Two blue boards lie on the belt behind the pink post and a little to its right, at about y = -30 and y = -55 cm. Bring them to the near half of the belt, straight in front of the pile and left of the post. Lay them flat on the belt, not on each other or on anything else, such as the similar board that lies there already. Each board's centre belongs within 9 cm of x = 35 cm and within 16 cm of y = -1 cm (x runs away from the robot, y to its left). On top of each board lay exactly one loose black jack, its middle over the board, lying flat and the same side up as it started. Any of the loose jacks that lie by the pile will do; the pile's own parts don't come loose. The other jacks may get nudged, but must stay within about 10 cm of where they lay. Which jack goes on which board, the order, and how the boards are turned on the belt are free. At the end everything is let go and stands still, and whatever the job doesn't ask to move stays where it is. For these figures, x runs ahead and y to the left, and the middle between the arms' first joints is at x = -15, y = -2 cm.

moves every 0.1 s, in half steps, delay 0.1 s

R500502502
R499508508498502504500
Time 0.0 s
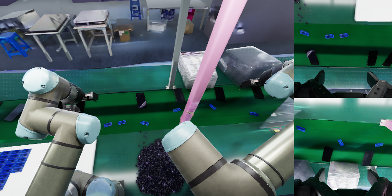C550 R635631375500587549401506489088 L424633356494587548401499490087

R498516516497506510500
R495526525496510517500
R492532533496512521500
R489542542495516523500
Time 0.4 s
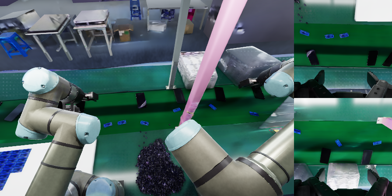C550 R634635379495588547400497495088 L424633356494587548401499490087

R485552548491518527500
R480562555487520530500
R475570559484522532500
R467574562482526534500
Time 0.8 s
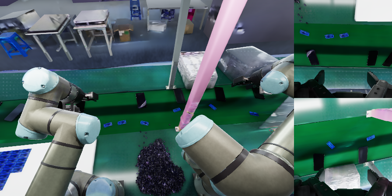C550 R631646389484589542403478508088 L424633356494587548401499490087

R459582563478528535500
R451588566476528535500
R443596567472528533500
R437600564469530532500
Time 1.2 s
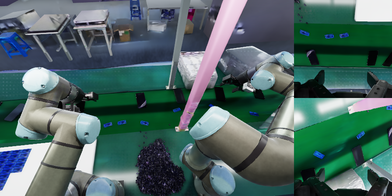C550 R622662400470590532413460530088 L424633356494587548401499490087

R428604559465532530500
R422608553463532528500
R415612548461530527500
R412612542460530523500
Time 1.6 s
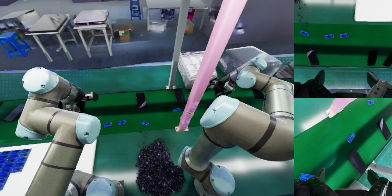C550 R608682410458589518430456556088 L424633356494587548401499490087

R409612535460530521500
R406610527460528517500
R406608519459526513500
R407606511459524511500
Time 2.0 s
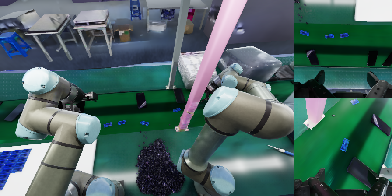C550 R591702416450587503447467578088 L424633356494587548401499490087

R412598506460524507500
R417590500464522506500
R423582497466518502500
R433572492470516501500
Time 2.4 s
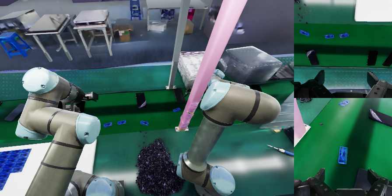C550 R576720416446584490460485591088 L424633356494587548401499490087

R443562491474514501500
R455550491480512500500
R465538492486508500500
R477524495492504499500
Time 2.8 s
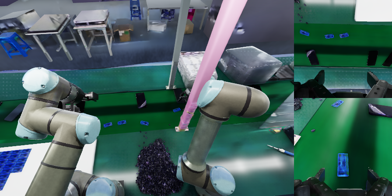C550 R567729414445582483468499595088 L424633356494587548401499490087

R492510497
R498504498
hold
hold
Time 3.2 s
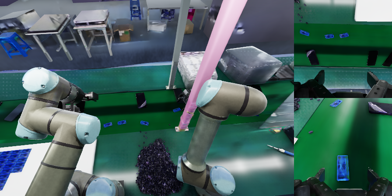C550 R566730414446582482468500595088 L424633356494587548401499490087

hold
R491506495500498500464
R485508490500498500464
R478510486500496500465
R480508486500496500481
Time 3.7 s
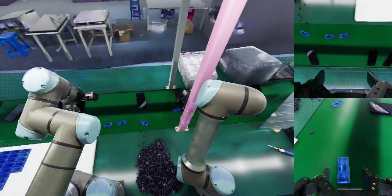C550 R564732412446582481467500594056 L424633356494587548401499490087

R487504493
R489504493
R487504493
R485504494
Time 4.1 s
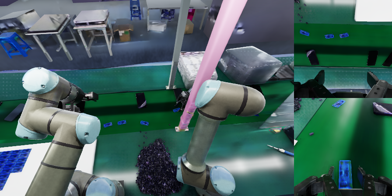C550 R561733411446582480466500594052 L424633356494587548401499490087

R492506499
R498510500
R500514500
R500512500
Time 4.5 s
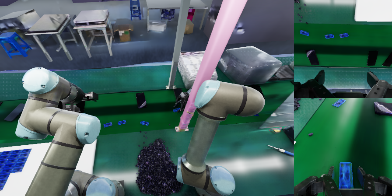C550 R560735410446582480466500594052 L424633356494587548401499490087

R500506500500498500460
R500502500500498500460
R500500500500498500460
R498500502500500500465
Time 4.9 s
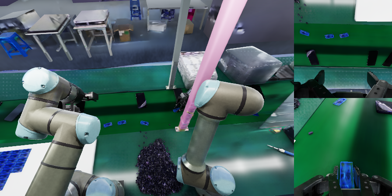C550 R560736410446582480465500594028 L424633356494587548401499490087

R498500502500500500472
R500500502500500500472
R500498502500500500472
hold
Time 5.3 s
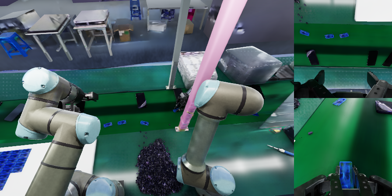C550 R560736410446582480465500594028 L424633356494587548401499490087

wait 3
R500490500
R500478500
R500468500
R500466502
R500478502
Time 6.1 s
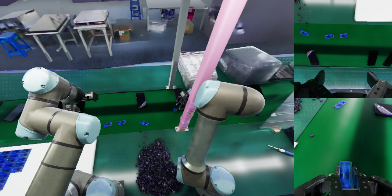C550 R560731410446582479465501594028 L424633356494587548401499490087

R500490502
hold
hold
R464498482502488500490
R384498439502462500490
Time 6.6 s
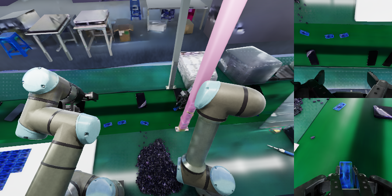C550 R559730410446582479464500593028 L424633356494587548401499490087

R323498394500438500490
R341498394500442500490
R420498439500468500490
R480500482500492500490
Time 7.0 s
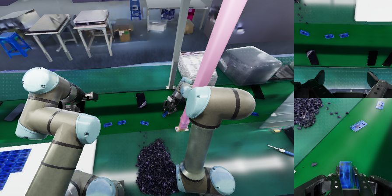C550 R533730394456582463436500577028 L424633356494587548401499490087

hold
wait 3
R502508500
R500516500
R500516500
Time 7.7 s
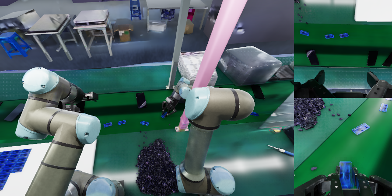C550 R533731394456582463436500577028 L424633356494587548401499490087

R500516498
R500516498
R500518498
R500512498
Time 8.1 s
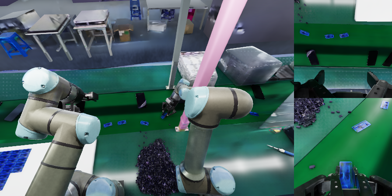C550 R533734394456582463436500577028 L424633356494587548401499490087

R500508498500498500516
R500506498500498500516
R500504498500500500516
R500500498500500500510
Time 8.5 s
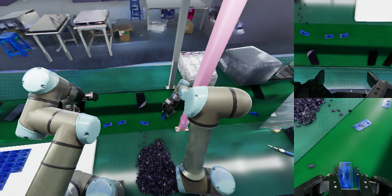C550 R533735394456582463436500577044 L424633356494587548401499490087

R500498498
R500496498
R500486500
R500478502
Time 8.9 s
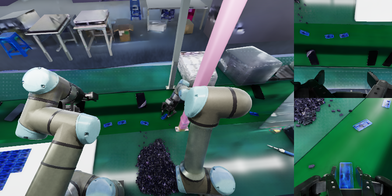C550 R533735393456582463436500577044 L424633356494587548401499490087

R500472502500500500518
R500472500500500500518
R500482500500500500518
R500490500502500500505
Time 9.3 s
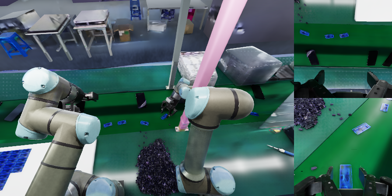C550 R533730393456581462436500577062 L424633356494587548401499490087

hold
hold
hold
hold
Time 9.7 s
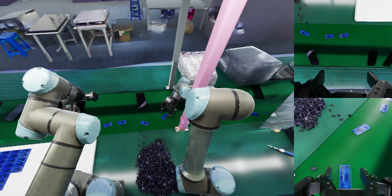C550 R533730394456582463436500577062 L424633356494587548401499490087

R509502507500506500500
R533504528502520498500
R571508554502540498500
R612512578502562496500
R651512589502578498500
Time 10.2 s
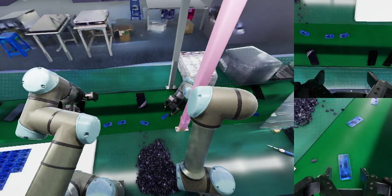C550 R544731402450583474454500589062 L424633356494587548401499490087

R686512593502590498500
R713508586502598502500
R734502571502604504500
R745496550503604506500
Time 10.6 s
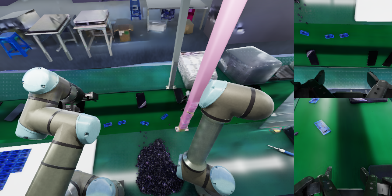C550 R582733418445583509514498599062 L424633356494587548401499490087

R745490526503600508500
R734486505505592509500
R710484488505582511500
R677484477505568511500
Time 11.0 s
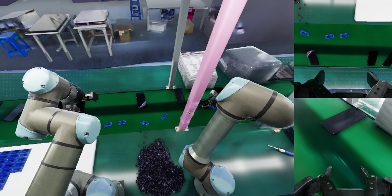C550 R625731421456579542568499573062 L424633356494587548401499490087

R634486476505552509500
R583492482505532505500
R535496492502514502500
R506500497
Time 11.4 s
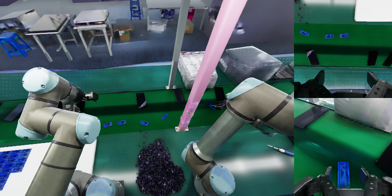C550 R643729417465576554584500555062 L424633356494587548401499490087

hold
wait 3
R496506502500498500490
R491512507500496500490
R487518510500496500491
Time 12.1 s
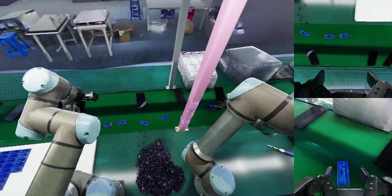C550 R642729417464576554583500555052 L424633356494587548401499490087

R487518512500496500500
R487518510
R487516510500496500500
R493512505
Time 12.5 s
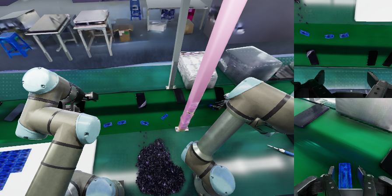C550 R640732419463576553582500557052 L424633356494587548401499490087

R496514502
R500516500
R500518500
R500514500
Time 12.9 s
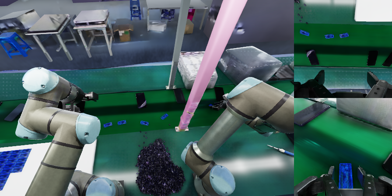C550 R640735420463576553582500558052 L424633356494587548401499490087

R500510500498500500460
R500506500500500500460
R500502500500500500460
R500502500500500500464
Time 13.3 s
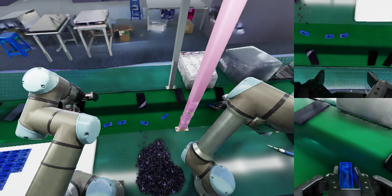C550 R640735420463576553582499558028 L424633356494587548401499490087

R500502500500500502472
R500502500500500500472
R500502500500500500472
hold
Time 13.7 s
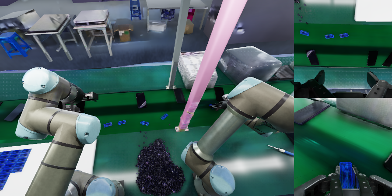C550 R640735420463576553582500558028 L424633356494587548401499490087

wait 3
R500490500
R500480500
R500470500
R500464502
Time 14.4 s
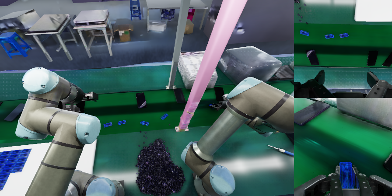C550 R639733419463577552582500558028 L424633356494587548401499490087

R500476502
R502486502
R502496502
R502496502
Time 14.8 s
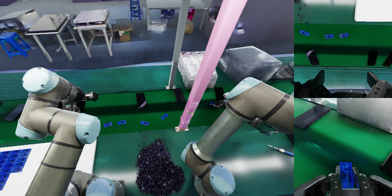C550 R640730420463577553582500558028 L424633356494587548401499490087

R502496502
R502496502
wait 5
R485500506500494500490
R440504517498480500490
R375506533498458498490
R311512538496438496490
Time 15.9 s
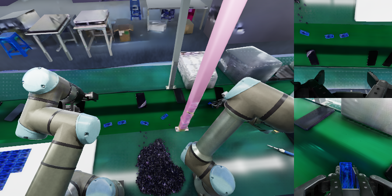C550 R630730423458577548574500567028 L424633356494587548401499490087

R262512532498422496490
R226512514496412498490
R207508488498404500490
R203504460498402500490
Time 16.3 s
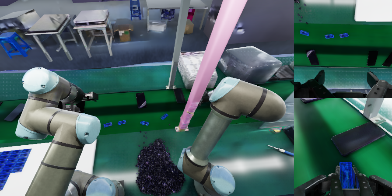C550 R582732426441578518529500596028 L424633356494587548401499490087

R218500432500406502490
R249498416498414502490
R292496409498426504490
R344496422498442504490
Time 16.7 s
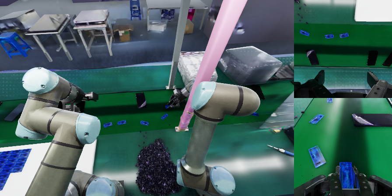C550 R535730413439577483473500596028 L424633356494587548401499490087

R405498445498464504490
R461502474498484500490
R491504491
R500504498
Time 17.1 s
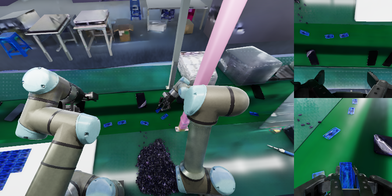C550 R523730406442577473458500591028 L424633356494587548401499490087

hold
hold
R500504498
hold
R500510498
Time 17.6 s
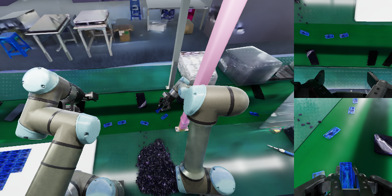C550 R523730406442577473458500591028 L424633356494587548401499490087

R500516500
R500516500
R500516498
R500516498
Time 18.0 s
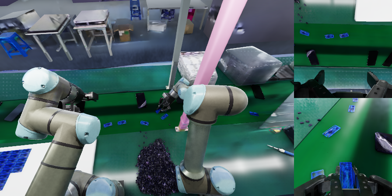C550 R523732406442577473458500591028 L424633356494587548401499490087

R500518498
R500512498
R500508498500500500516
R500506500500500500516
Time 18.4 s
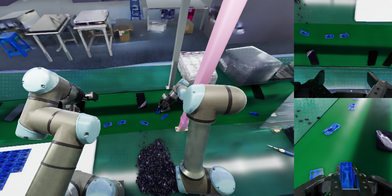C550 R523735406442577473458500591028 L424633356494587548401499490087

R500504500500500500516
R500500498500500500510
hold
R500496498
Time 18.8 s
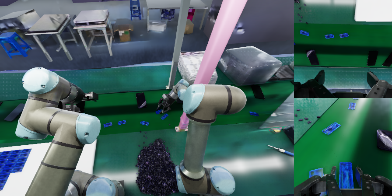C550 R523735406442577473458500591044 L424633356494587548401499490087

R500486500
R500478500
R500472500500500500540
R500472502500500500540
R500480502500500500540
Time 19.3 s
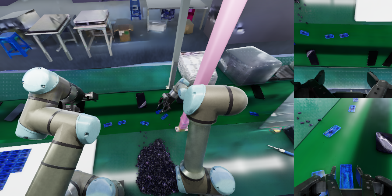C550 R523731406442576472458501591057 L424633356494587548401499490087

R500490502502500500530
R500496500502500500518
R500498500502500500506
hold
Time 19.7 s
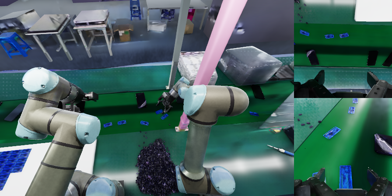C550 R523730406442577473458500591087 L424633356494587548401499490087

hold
R536496512
R627486538505500495500
R748472558509502489500
R696478542507502491500
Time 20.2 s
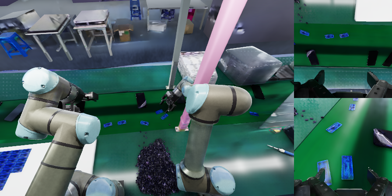C550 R543728411444579475458499591087 L424633356494587548401499490087

R732468523505500489500
R765458495503498490500
R733464495503500492500
R680468475502500496500
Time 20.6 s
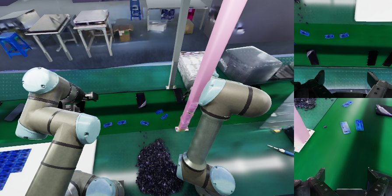C550 R589722413449583477458500591087 L424633356494587548401499490087

R624476476
R602480480
R523494493
hold
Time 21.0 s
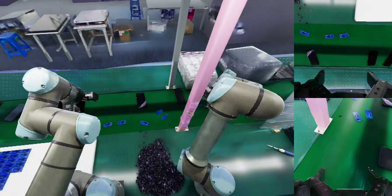C550 R604719409450583477458500591087 L424633356494587548401499490087

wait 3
L509510511498504502500
L533538538493516505500
L567582575483534510500
L602628601475550513500
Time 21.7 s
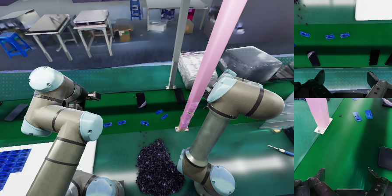C550 R604719409450583477458500591087 L429639362496589545400496499087

L634668609470562516500
L654704599468570518500
L664730576466578518500
L662742546466580516500
